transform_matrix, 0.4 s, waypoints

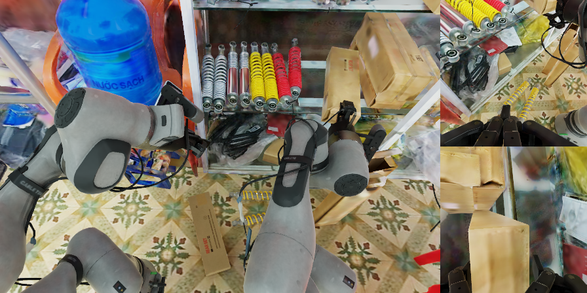R 429 -440 514, 89 -30 -33, -31 12 -94, 74. L 261 -3 594, 33 -55 -76, -78 -62 11, 0. Camera -119 -43 1143, 56 0 -83, -1 -100 -1
right matrix: -0.326 -0.308 0.894 0.429 -0.945 0.119 -0.304 -0.440 -0.012 -0.944 -0.330 0.514; gripper: 0.074
left matrix: 0.536 -0.778 0.327 0.261 -0.558 -0.617 -0.555 -0.003 0.634 0.115 -0.765 0.594; gripper: 0.000

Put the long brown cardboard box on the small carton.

right matrix: -0.318 -0.317 0.893 0.436 -0.948 0.108 -0.299 -0.444 -0.001 -0.942 -0.335 0.513; gripper: 0.034
left matrix: 0.628 -0.700 0.340 0.256 -0.538 -0.707 -0.459 0.079 0.562 0.106 -0.820 0.584; gripper: 0.040
